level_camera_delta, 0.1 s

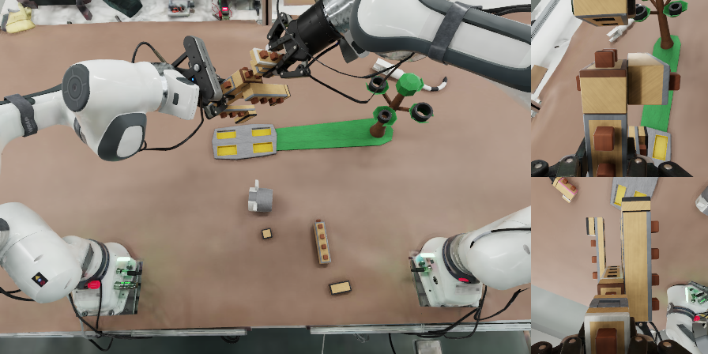R -3 554 461, -71 71 -2, 32 29 -90, 31. L -100 635 456, 52 72 46, 33 33 -88, 31. Camera 1032, -1 94 35, 100 1 0

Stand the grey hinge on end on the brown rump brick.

R498505501501500501469 L500500500500500500469
